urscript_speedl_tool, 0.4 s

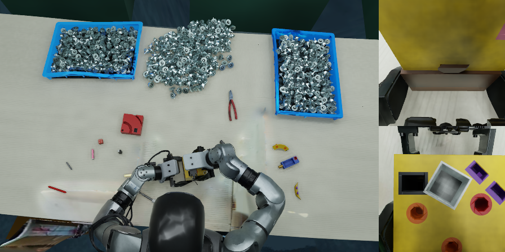R 28 1095 209, -49 87 -9, -16 1 99, 72. L 3 1147 207, 90 42 14, 16 1 -99, 72. Camera 1158, 1 95 31, 100 -1 0

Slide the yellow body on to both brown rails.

speedl(in_tool([0.001, 0.001, -0.001, 0.00, 0.00, 0.00]), a=5) # right
rq_move(158) # right
speedl(in_tool([0.000, 0.000, 0.000, 0.00, 0.00, 0.00]), a=5) # left
rq_move(33) # left
